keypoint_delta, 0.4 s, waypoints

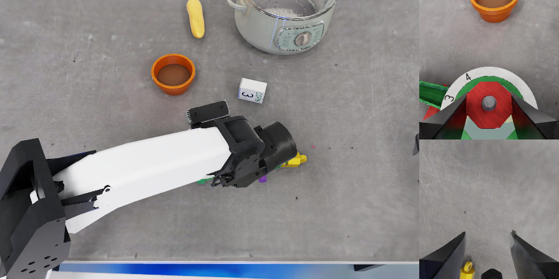R 370 548 236, 8 92 39, 13 38 -92, 42. L -4 594 308, -29 74 61, 93 8 35, 40. Camera 706, 1 89 46, 100 -2 0

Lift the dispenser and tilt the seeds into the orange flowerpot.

R501496501504495508506501500 L504455506467482503541487534
